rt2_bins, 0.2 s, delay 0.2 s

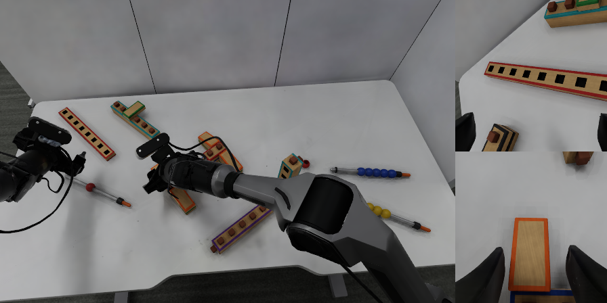R 366 160 59, 50 40 -77, 63 -78 1, 46. L 419 402 117, 78 5 -62, -35 -79 -50, 93. Camera -3 8 704, 54 -2 -84, -5 -100 -1

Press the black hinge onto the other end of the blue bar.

0 113 108 131 139 121 146 137 136 153 125 104 143 179 16
